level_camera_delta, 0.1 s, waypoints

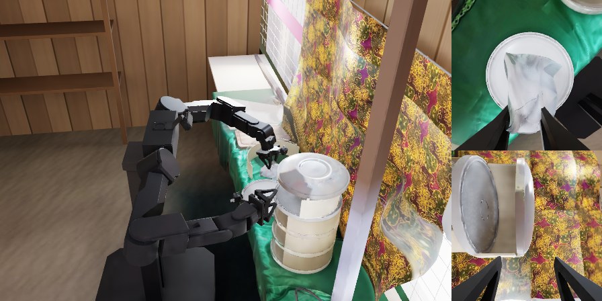R 164 980 1143, 74 -4 67, -3 -100 -2, 60. L 210 1200 1632, 21 96 -17, -66 1 -75, 31. Base. Camera 1397, 0 56 83, 100 0 0

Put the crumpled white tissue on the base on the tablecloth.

R501500499500500500499 L493539490500500500490 B500500499
